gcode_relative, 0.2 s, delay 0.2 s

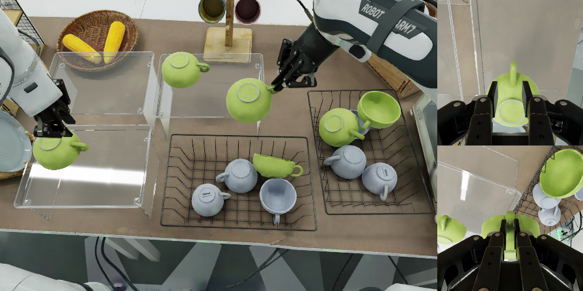R 490 -87 243, -10 47 -88, -92 -37 -10, 11. L 355 380 241, 4 -1 -100, -100 -5 -4, 30. Camera -8 4 855, 47 6 -88, 6 -100 -3

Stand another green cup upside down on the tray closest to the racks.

T1 G91 G1 X26.5 Y8.9 Z-25.0 A0.9 B1.1 C-3.9 S0.3
T2 G91 G1 X0.2 Y0.3 Z0.1 A0.0 B0.0 C0.0 S30.3
